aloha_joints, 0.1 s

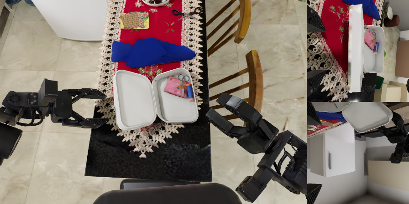R joints 41 -38 -25 -144 40 -32 10, 324 -114 216, 65 76 1, 1 -2 100, 103. L joints 12 54 8 -126 23 27 -66, 354 179 53, 15 -80 -58, -98 -18 -1, 74. Camera 150 0 700, 33 4 -94, 1 -100 -3
[0.214, 0.936, 0.142, -2.198, 0.395, 0.479, -1.146, 0.72, 0.722, -0.670, -0.429, -2.506, 0.698, -0.552, 0.174, 1.00]

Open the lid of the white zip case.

done
